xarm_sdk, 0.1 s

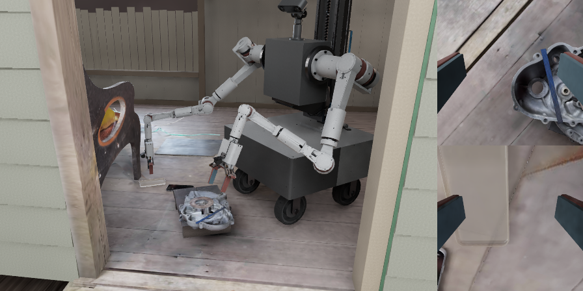R 582 -621 60, 1 1 -100, -24 -97 -1, 76. L 621 241 329, 41 3 -91, 8 -100 0, 77. Base. Camera 1294 1423 1000, -47 -81 -34, -87 50 0
right.set_servo_cartesian([581.6, -621.2, 60.2, -179.5, -0.3, -14.0])
right.set_gripper_position(831)
left.set_servo_cartesian([621.3, 240.8, 329.4, 179.9, -24.0, 4.6])
left.set_gripper_position(834)
base.move(0.0, 0.0, 0.0)

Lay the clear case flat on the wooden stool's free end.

right.set_servo_cartesian([581.4, -621.2, 59.3, -179.5, -0.3, -13.6])
right.set_gripper_position(403)
left.set_servo_cartesian([621.5, 240.9, 329.4, 179.9, -24.0, 4.6])
left.set_gripper_position(850)
